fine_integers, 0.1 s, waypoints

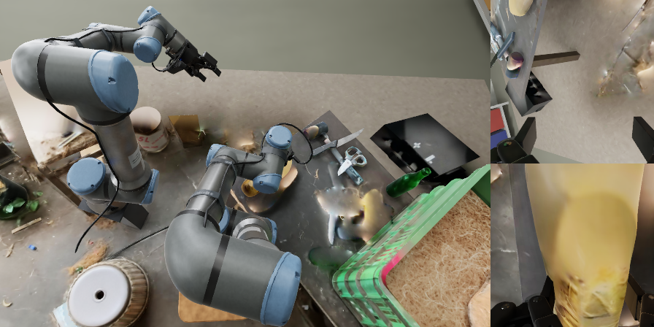R 240 -316 46, -7 1 -100, -52 -86 3, 62. L 536 -11 159, 3 -73 -68, 3 68 -73, 87. Camera -167 -275 1086, 39 3 -92, 31 -95 10
24038,-31638,4627,30185,-8395,-1097,6151,53582,-1133,15859,328,28478,-12359,8732

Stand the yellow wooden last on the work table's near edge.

24139,-31657,4169,30224,-8338,-1258,2175,53643,-1043,15919,268,28470,-12370,8759
